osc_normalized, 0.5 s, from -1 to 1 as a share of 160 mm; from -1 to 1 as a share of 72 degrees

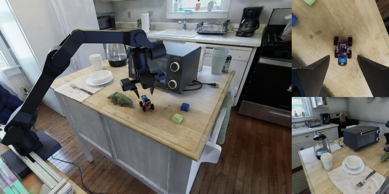R 395 -265 77, 6 -4 -100, -78 62 -8, 58. Camera -54 -561 413, 70 46 -55, 51 -86 -5

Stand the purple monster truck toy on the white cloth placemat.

[0.005, -0.009, -0.205, 0.000, 0.005, 0.000, -0.35]
